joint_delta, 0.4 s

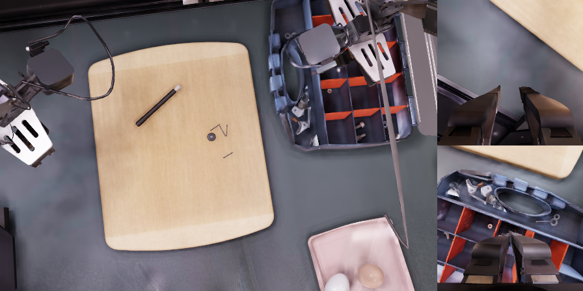R joints -51 6 27 20 52 -80, 254 -201 77, -9 28 -95, 95 30 0, 0. L joints 45 -14 38 2 64 7, 194 293 123, 0 0 -100, -82 -57 0, 21. Camera 14 24 888, 15 -2 -99, -14 -99 0

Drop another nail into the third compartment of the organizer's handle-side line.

R498495501502500500500 L500500500500500500501
